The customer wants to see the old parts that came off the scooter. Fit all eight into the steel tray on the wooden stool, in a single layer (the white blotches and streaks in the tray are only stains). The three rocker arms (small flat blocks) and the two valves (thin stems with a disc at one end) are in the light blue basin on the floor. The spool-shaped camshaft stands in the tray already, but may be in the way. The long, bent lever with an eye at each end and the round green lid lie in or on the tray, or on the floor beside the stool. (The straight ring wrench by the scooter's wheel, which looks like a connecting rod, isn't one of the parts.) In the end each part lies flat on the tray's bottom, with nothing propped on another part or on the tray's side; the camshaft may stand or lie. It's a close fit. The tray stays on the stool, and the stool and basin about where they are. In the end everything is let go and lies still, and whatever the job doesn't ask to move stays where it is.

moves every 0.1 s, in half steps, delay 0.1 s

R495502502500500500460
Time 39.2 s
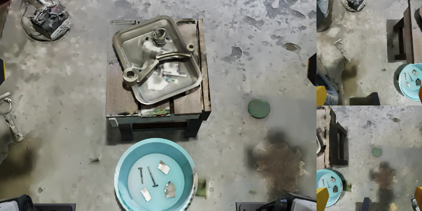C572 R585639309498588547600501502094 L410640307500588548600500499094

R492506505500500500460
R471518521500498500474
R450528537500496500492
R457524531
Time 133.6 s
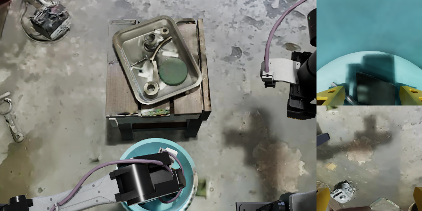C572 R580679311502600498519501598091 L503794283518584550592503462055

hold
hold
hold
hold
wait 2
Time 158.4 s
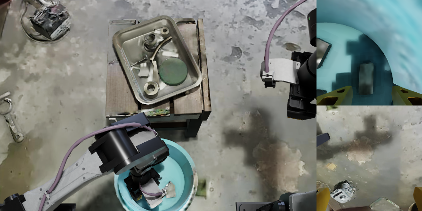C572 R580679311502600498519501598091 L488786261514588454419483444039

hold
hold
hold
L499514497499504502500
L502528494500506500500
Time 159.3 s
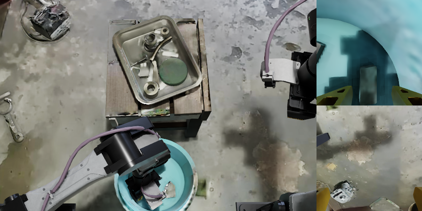C572 R580679311502600498519501598091 L488792260511588454418483446039

L504516501
L500516500
L498512499
L500512500
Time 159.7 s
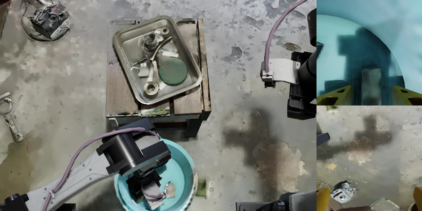C572 R580679311502600498519501598091 L488795260511588454417483447039

L502514501
L502512501
L500506500
hold
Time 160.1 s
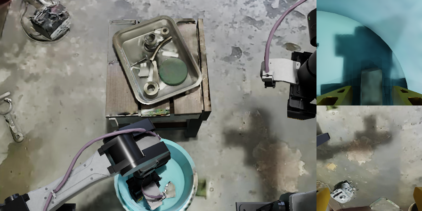C572 R580679311502600498519501598091 L488797260511588454417482447039

hold
hold
hold
L502500501501502498462
L502500501501502498462
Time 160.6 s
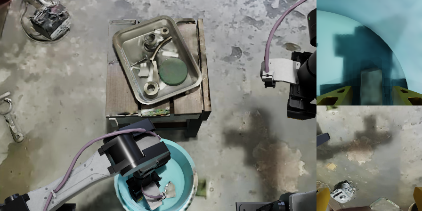C572 R580679311502600498519501598091 L488797260511588454417482447030

L500500500500500500481
L501500498500500500481
L500500500500500500481
L500484500
L500466500
L500424500
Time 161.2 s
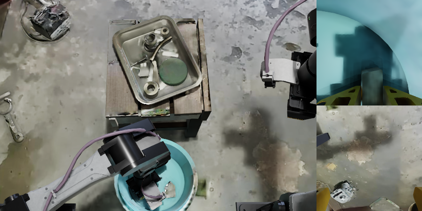C572 R580679311502600498519501598091 L488797260510588454417482448020

L508384503
L523356513504494495490
L529350519506490496490
L517362517509476505490
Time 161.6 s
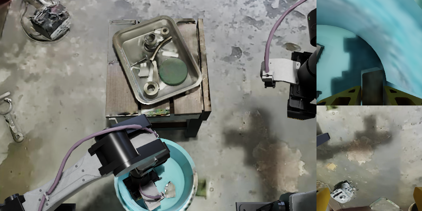C572 R580679311502600498519501598091 L487781260509588454417481447020

L509376516510462512490
L504382518513452517490
L502384518512448519490
L501384520514444520490
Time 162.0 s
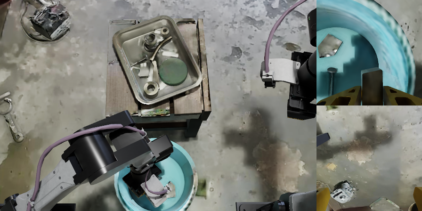C572 R580679311502600498519501598091 L488762262511591460427480434020

L501384520515444518490
L499386521513442517490
L501386522514442516490
L499388521514440514490
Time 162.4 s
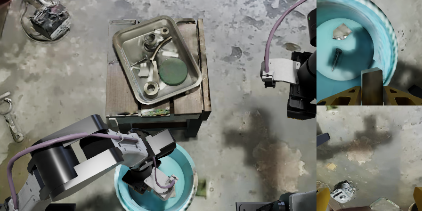C572 R580679311502600498519501598091 L489743265511594469448479417020

L499388521515440512490
L500390523516440510490
L505392527516440508490
L514394537518440504490
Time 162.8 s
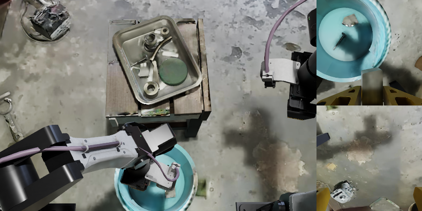C572 R580679311502600498519501598091 L487726267510597477474480405020

L523394547521440501490
L523398553520440499490
L521404559520438499490
L518412566520438497490
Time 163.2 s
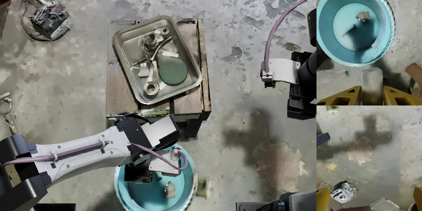C572 R580679311502600498519501598091 L488712271510599486500486401020

L516418572520438497490
L515424582520438497490
L515428586519438494490
L515438593520438492490
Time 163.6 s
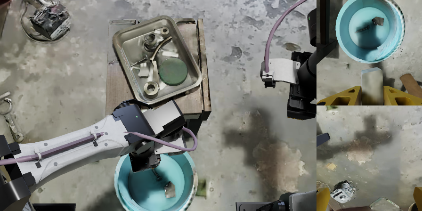C572 R580679311502600498519501598091 L491702279510599496527493404021

L513448594517438493490
L509464597516438497490
L508474601514438497490
L502484575511454498490
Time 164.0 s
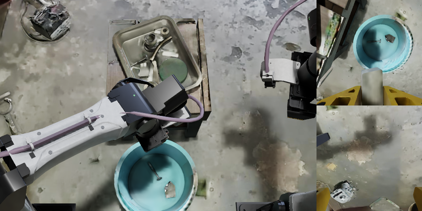C572 R580679311502600498519501598091 L495695292514599507553498415021

L502486575510456497490
L508486584512456496490
L507488581510460495490
L505490585513456494490
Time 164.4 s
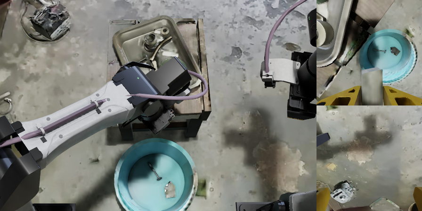C572 R580679311502600498519501598091 L496695302513598513568500427021

L509490593513454492490
L509488586513458492490
L507488592513458492490
L508488596514456490490
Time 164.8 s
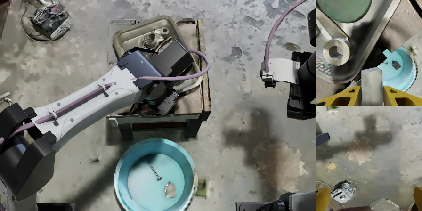C572 R580679311502600498519501598091 L499696313513597518581501441021

L507488587512460490490
L504490589512456490490
L506488596513454488490
L507488587512458490490
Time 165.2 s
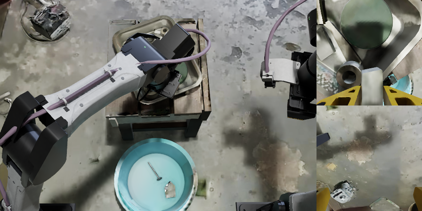C572 R580679311502600498519501598091 L501696325513596524590499456021

L503490591513458488490
L504488595513456488490
L502488588513460488490
L500490589513458488490
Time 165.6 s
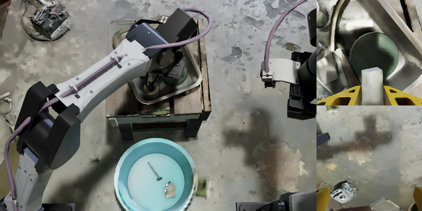C572 R580679311502600498519501598091 L505697337514594531596495472021

L501490592511456487490
L500488583511460487490
L494494575510460489490
L493498566509462488490
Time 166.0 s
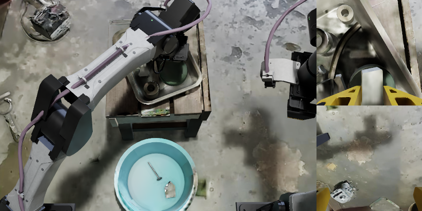C572 R580679311502600498519501598091 L508698349515592537599489488021

L494496557508466490490
L491504542508474495490
L488508532507480498490
L490508526509484499490
